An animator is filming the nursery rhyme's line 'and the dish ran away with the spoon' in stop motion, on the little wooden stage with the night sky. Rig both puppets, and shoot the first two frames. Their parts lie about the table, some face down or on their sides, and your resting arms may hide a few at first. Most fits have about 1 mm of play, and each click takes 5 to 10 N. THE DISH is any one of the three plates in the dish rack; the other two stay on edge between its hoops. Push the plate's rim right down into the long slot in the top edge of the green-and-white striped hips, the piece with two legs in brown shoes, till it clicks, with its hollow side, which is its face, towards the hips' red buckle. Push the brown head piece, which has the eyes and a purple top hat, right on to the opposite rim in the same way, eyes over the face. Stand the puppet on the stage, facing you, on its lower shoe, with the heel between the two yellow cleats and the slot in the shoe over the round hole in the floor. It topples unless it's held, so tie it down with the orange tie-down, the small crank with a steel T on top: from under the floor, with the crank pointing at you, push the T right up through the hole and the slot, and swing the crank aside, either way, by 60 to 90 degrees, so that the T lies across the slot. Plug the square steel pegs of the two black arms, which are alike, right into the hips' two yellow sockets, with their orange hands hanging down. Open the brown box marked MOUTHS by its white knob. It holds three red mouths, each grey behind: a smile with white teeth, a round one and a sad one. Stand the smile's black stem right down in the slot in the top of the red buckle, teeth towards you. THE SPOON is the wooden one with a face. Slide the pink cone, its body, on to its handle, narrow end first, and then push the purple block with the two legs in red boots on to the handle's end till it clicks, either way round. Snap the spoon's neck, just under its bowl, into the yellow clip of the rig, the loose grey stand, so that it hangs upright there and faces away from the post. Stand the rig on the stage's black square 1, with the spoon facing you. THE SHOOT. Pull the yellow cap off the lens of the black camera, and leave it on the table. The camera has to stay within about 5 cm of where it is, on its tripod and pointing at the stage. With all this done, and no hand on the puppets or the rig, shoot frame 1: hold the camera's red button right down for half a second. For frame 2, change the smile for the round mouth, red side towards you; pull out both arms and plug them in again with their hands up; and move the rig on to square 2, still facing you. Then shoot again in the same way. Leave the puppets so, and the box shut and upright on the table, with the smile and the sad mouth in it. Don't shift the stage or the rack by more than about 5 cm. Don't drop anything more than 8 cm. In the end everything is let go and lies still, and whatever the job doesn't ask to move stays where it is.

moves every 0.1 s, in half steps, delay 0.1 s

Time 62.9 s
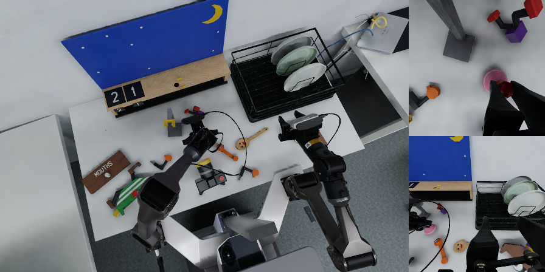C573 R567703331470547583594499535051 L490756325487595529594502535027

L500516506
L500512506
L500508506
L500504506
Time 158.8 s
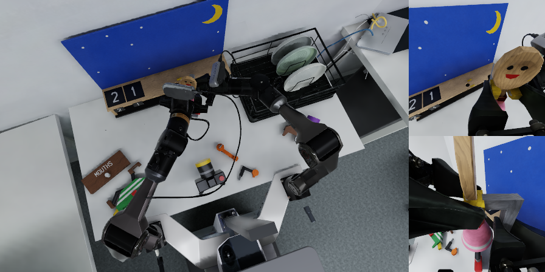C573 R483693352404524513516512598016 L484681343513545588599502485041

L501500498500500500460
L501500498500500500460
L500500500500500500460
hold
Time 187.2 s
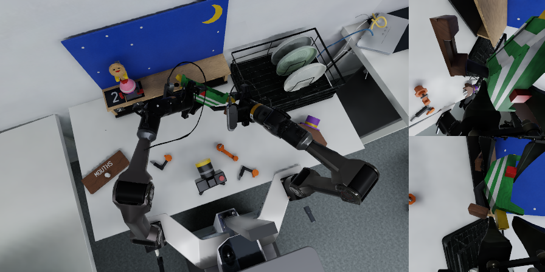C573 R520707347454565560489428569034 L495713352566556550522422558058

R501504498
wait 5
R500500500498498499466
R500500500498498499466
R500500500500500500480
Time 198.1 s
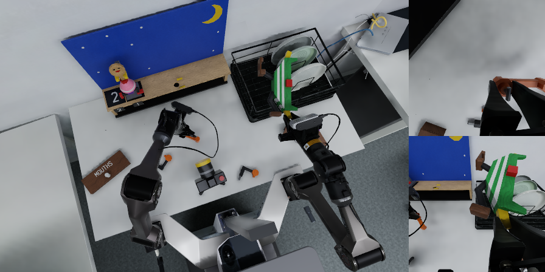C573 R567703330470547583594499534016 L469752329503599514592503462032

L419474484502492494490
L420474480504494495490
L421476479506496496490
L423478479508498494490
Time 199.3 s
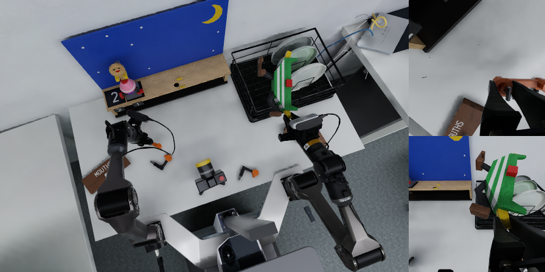C573 R567703330470547583594499534016 L430752320505598517593501463032

L477516500501508498490
L482512502501506498490
L486510504
L489508502501504498490
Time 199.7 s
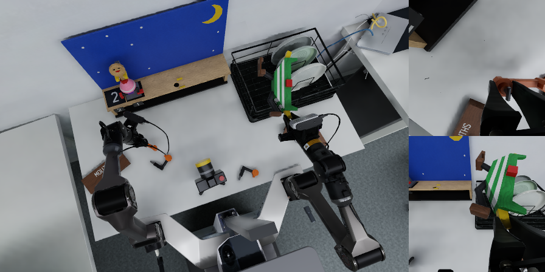C573 R567703330470547583594499534016 L426755319506599516591501459032

L490506503
L490506505501504496490
L490506505
L494502504
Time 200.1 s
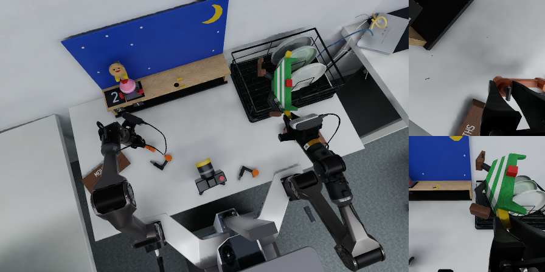C573 R567703330470547583594499534016 L424757319507599515591500458032

L498496506
L501492509
L503492510
L503492510
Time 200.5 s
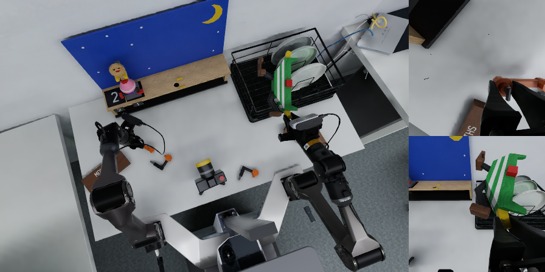C573 R567703330470547583594499534016 L423757318507599515590500457032

L504494508
L502496505
L501498503
hold
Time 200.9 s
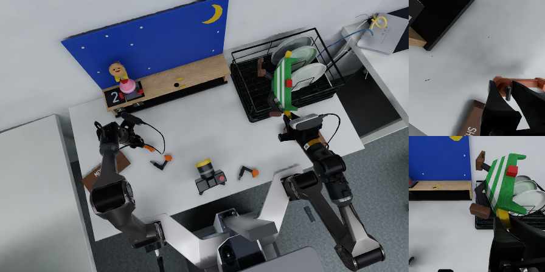C573 R567703330470547583594499534016 L423757319508598516591500458032

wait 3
L501512498
L501520498
L501526498
L501526498
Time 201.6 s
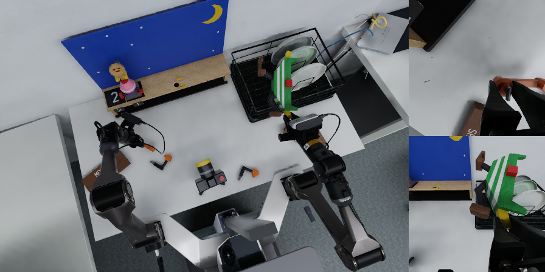C573 R567703330470547583594499534016 L423758320508598516590500457032

L501524498
L501524498
L501518498
L501518498
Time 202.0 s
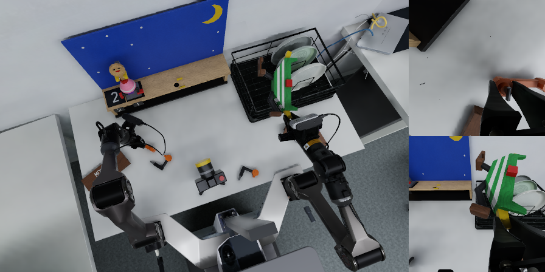C573 R567703330470547583594499534016 L423761320508598516590500457032

L501518498
L501514498
L501510496
L501506496
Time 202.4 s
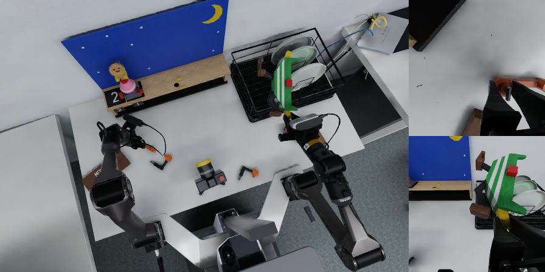C573 R567703330470547583594499534016 L423763320508598516590500457032

L501506496
L501504498
L501504498
L501504498
hold
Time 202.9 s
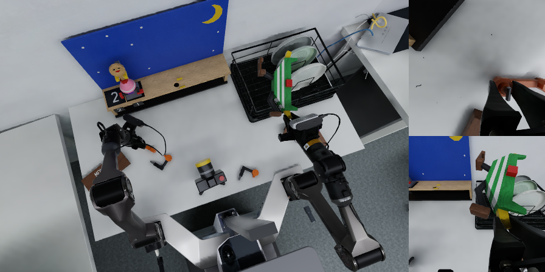C573 R567703330470547583594499534016 L423763320508598516591500458032

hold
hold
L501500498500500500525
L501500498500500500525
L498474493500500500521
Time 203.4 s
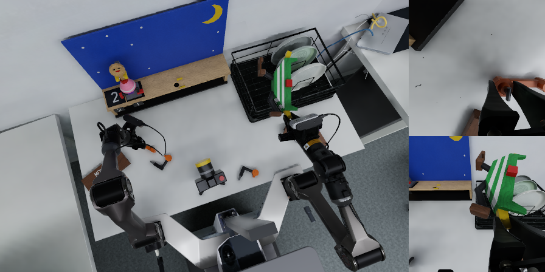C573 R567703330470547583594499534016 L423764319508598516591500458052

L497444490
L510412484505496498500
L522394480510494497500
L548384472517488493500
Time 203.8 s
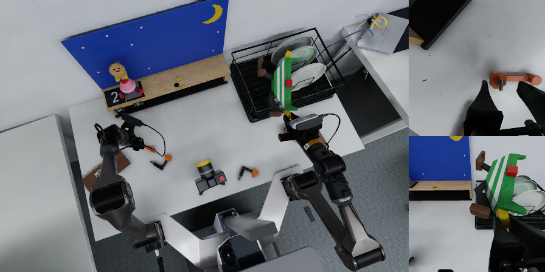C573 R567703330470547583594499534016 L424754318508598520591501458055

L570386463523484489500
L592396456529478485500
L601404453532476482500
L598426462533476478500
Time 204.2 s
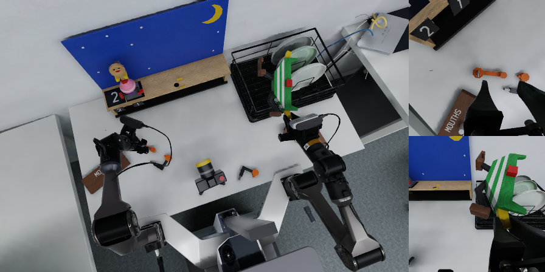C573 R567703330470547583594499534016 L436736311511593535595501468055

L591442477533478478500
L567460490527482482500
L566472500527482478500
L572480506531482473500
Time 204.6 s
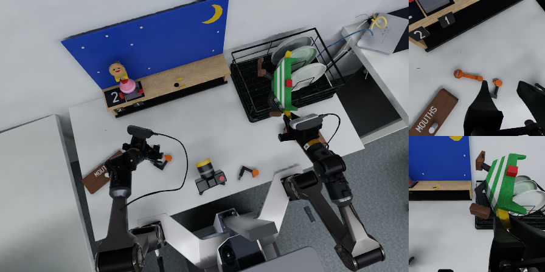C573 R567703330470547583594499534016 L449730308515585550597495478055

L574494518533478467500
L569504526533474465500
L544518530529470472500
L524528529524466479500
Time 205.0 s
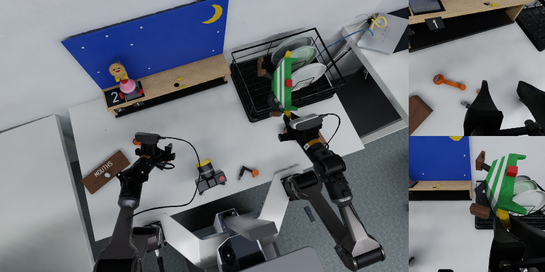C573 R567703330470547583594499534016 L459732309522575563598482487055

L502532524517470489500
L490536518508474496500
L480536510503476503500
L475540506500478506500
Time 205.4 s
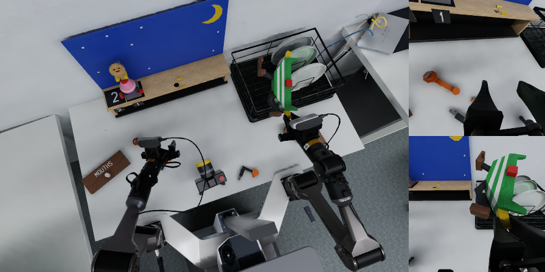C573 R567703330470547583594499534016 L460738312515568572597477502055

L468544500497478509500
L466546494495476509500
L460550486492476512500
L460548482488478515500
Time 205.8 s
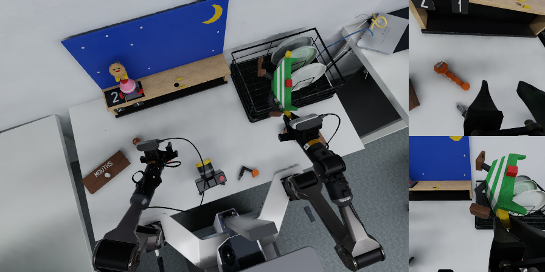C573 R567703330470547583594499534016 L455745311502570571597481516055

L469536485491484514500
L476528485492488512500
L479524486492490510500
L481522487492492510500
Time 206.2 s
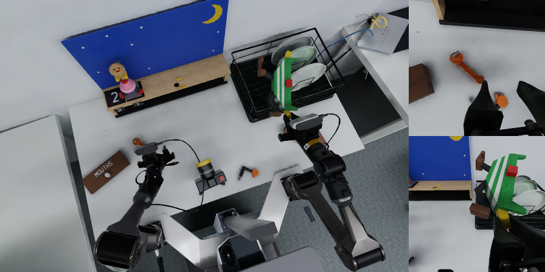C573 R567703330470547583594499534016 L449752308489574567596489527055

L485518488493494508500
L489514490495496507500
L493512491495496507500
L492512493495498507500
